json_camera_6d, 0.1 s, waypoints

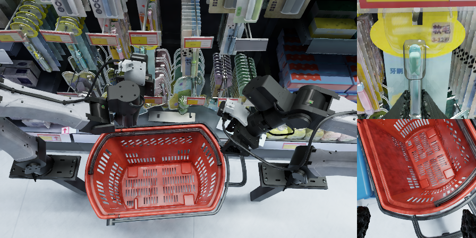R 139 58 704, -58 43 69, 32 -67 67, 82. L -103 -160 714, 15 -85 50, 99 16 -2, 13. Camera 1222, 2 -44 -90
{"right": {"position": [0.139, 0.058, 0.704], "rotation": [-0.749, -0.613, -0.251, 0.319, -0.666, 0.675], "gripper": 0.082}, "left": {"position": [-0.103, -0.160, 0.714], "rotation": [0.059, -0.500, -0.864, 0.987, 0.158, -0.024], "gripper": 0.013}}

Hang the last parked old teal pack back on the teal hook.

{"right": {"position": [0.139, 0.058, 0.704], "rotation": [-0.753, -0.609, -0.251, 0.317, -0.669, 0.672], "gripper": 0.082}, "left": {"position": [-0.108, -0.153, 0.703], "rotation": [0.050, -0.506, -0.861, 0.990, 0.138, -0.024], "gripper": 0.000}}
